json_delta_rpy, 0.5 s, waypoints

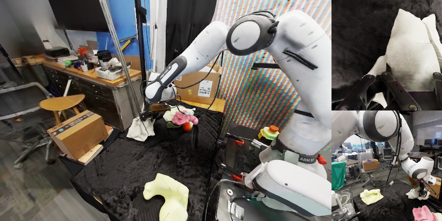R 699 58 73, 12 25 -96, 37 88 28, 52. Camera 283 538 616, 41 -71 -57, -86 -51 2

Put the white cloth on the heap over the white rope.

{"arm": {"position": {"x": -16.5, "y": -4.5, "z": 56.1}, "rotation": {"roll": -1.0, "pitch": 1.6, "yaw": -1.2}, "grip": 0.14}}
